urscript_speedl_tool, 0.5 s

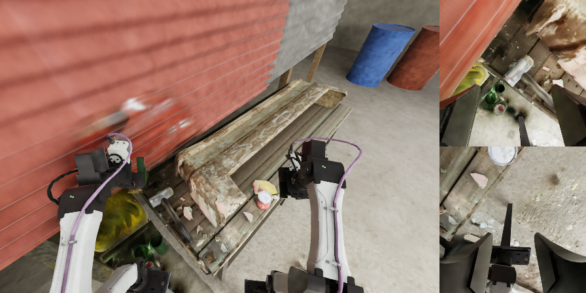R 258 583 327, -1 91 42, 100 2 -3, 52. L -306 546 391, 8 53 84, 100 0 -10, 87. Camera 869, 1 71 70, 100 -1 0

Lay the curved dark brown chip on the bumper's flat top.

speedl(in_tool([-0.073, -0.081, 0.031, 0.13, 0.16, -0.21]), a=5) # right
rq_move(102) # right
speedl(in_tool([0.000, 0.000, 0.000, 0.00, 0.00, 0.00]), a=5) # left
rq_move(0) # left
